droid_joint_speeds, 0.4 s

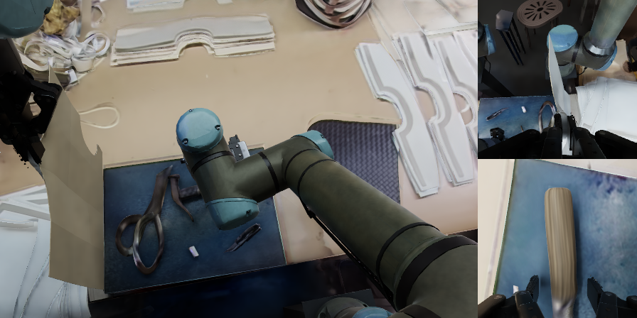R joints 104 -84 129 -136 -90 -83, 376 -4 48, 0 0 -100, -99 -15 0, 59. L joints 67 -93 69 -43 -98 -15, 334 203 466, -44 3 -90, 8 100 0, 9. Camera 114 -23 899, 35 -6 -94, -18 -98 0

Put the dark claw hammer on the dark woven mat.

[0.00, 0.00, 0.00, 0.00, 0.00, 0.02, 0.79, 0.00, 0.00, 0.00, 0.00, 0.00, 0.00, 1.00]
